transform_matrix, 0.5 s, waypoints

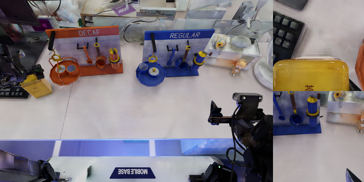R 235 -327 208, 91 1 -42, 1 -100 0, 87. L 379 448 127, 46 20 -86, 39 -92 -1, 84. Camera 0 -5 716, 48 -2 -88, 1 -100 2
right matrix: 0.423 0.012 0.906 0.235 0.008 -1.000 0.010 -0.327 0.906 0.003 -0.424 0.208; gripper: 0.087
left matrix: 0.797 0.388 0.463 0.379 0.331 -0.922 0.202 0.448 0.505 -0.008 -0.863 0.127; gripper: 0.084

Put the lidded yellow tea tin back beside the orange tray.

right matrix: 0.424 0.012 0.906 0.236 0.008 -1.000 0.010 -0.327 0.906 0.003 -0.424 0.208
left matrix: 0.800 0.389 0.456 0.379 0.329 -0.921 0.208 0.448 0.501 -0.016 -0.865 0.133; gripper: 0.087
